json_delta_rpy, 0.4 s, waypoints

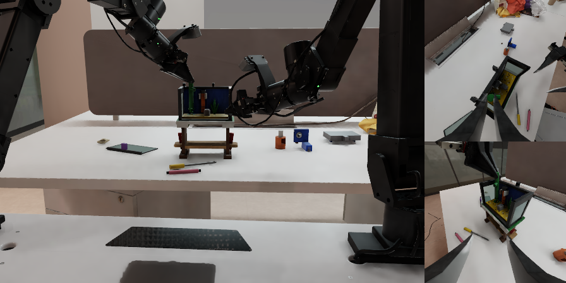R 389 -76 133, 53 78 -34, 81 -58 -6, 59. L 487 49 197, 40 -61 -69, -84 -54 -1, 10. Camera -474 -85 264, 97 8 -23, 8 -100 0

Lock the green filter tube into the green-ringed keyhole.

{"right": {"position": {"x": 0.3, "y": 0.1, "z": 0.2}, "rotation": {"roll": 0.0, "pitch": 0.0, "yaw": -0.1}, "grip": 0.69}, "left": {"position": {"x": 0.9, "y": 0.2, "z": -9.9}, "rotation": {"roll": 0.1, "pitch": -0.3, "yaw": 0.4}, "grip": 0.00}}
